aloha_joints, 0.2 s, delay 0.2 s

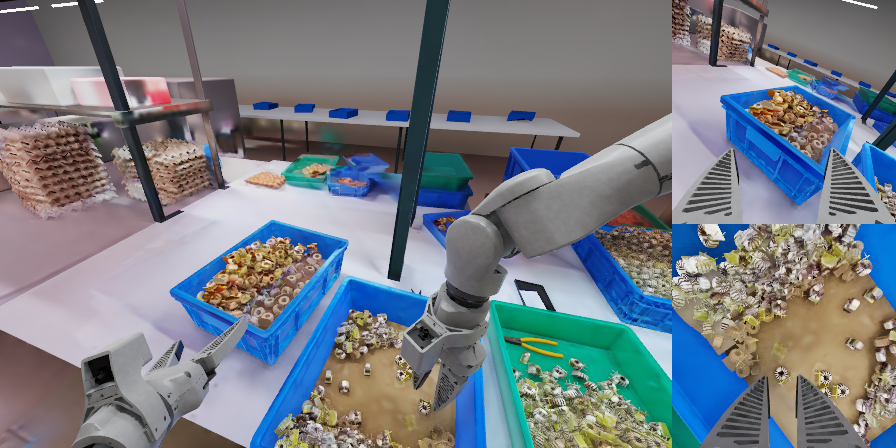R joints 56 -47 -144 -144 37 -40 38, 161 -144 70, -4 6 -100, 85 53 0, 36. L joints 141 -18 -10 -166 -18 31 -11, 212 261 165, 92 0 -38, 13 -94 32, 119. Base. Camera -119 26 594, 87 0 -50, 0 -100 0
[2.456, -0.310, -0.170, -2.903, -0.306, 0.548, -0.192, 0.99, 0.980, -0.821, -2.511, -2.509, 0.638, -0.693, 0.663, 0.30, 0.000, 0.000, 0.000]

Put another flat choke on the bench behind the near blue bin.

[2.456, -0.310, -0.170, -2.903, -0.306, 0.548, -0.192, 0.99, 0.957, -0.833, -2.492, -2.514, 0.622, -0.712, 0.674, 0.30, 0.000, 0.000, 0.000]
